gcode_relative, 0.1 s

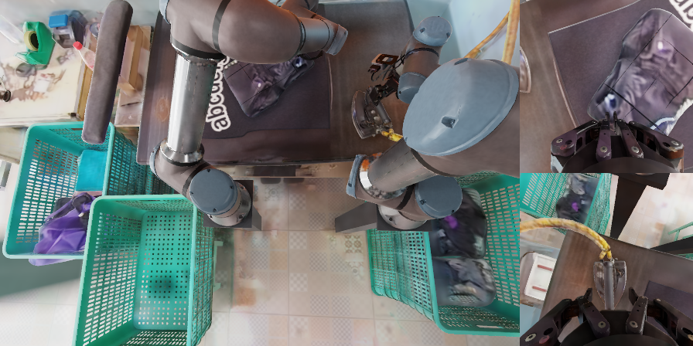R 361 -253 158, 0 0 -100, -31 95 0, 75. L 613 27 86, 0 0 -100, 33 94 0, 9. Camera -134 98 1036, 25 8 -96, 2 -100 -8

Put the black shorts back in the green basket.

T1 G91 G1 X0.0 Y0.0 Z0.0 A0.0 B0.0 C0.0 S76.0
T2 G91 G1 X0.0 Y0.0 Z0.0 A0.0 B0.0 C0.0 S0.0
